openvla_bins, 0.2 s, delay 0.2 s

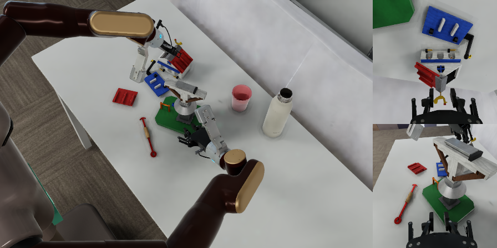R 13 17 1272, -49 -40 78, 84 -47 28, 22. L -60 -254 1390, 28 6 96, -84 -47 27, 34. Camera 1218, 0 -49 -87

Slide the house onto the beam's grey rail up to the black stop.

128 128 128 128 128 128 89 128 128 128 128 128 128 137
